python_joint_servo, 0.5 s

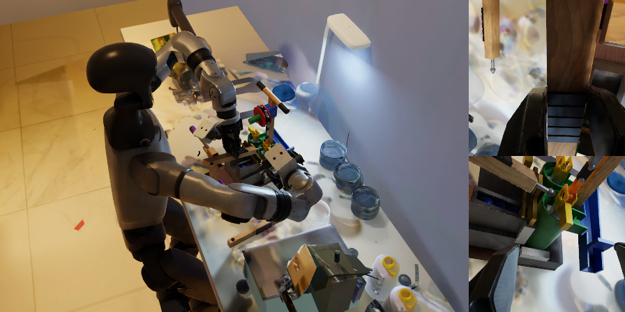R joints -89 -63 113 35 82 -53 66, 314 -95 159, 3 90 -44, 88 18 43, 59. L joints -114 50 -88 -20 -24 5 -61, 219 -24 150, 2 -32 -95, -30 90 -32, 22. Camera -43 -771 1028, 22 63 -75, 94 -33 0
right.servo_j([-1.554, -1.103, 1.968, 0.619, 1.423, -0.919, 1.149])
right.gripper.move(0.059)
left.servo_j([-1.981, 0.875, -1.531, -0.351, -0.424, 0.096, -1.071])
left.gripper.move(0.022)

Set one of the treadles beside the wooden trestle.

right.gripper.move(0.060)
left.servo_j([-1.981, 0.877, -1.533, -0.353, -0.408, 0.106, -1.059])
left.gripper.move(0.000)
